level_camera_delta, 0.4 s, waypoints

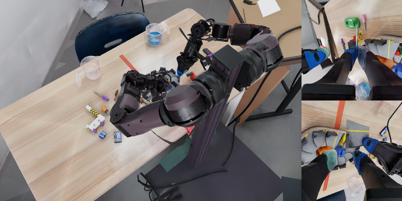R 125 923 712, -31 87 -39, -49 -50 -71, 24. L 78 956 667, 75 61 27, -58 80 -18, 1. Camera 1105, 0 85 53, 100 0 0

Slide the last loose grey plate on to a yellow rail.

R487540478497502500499 L500500500500500500499
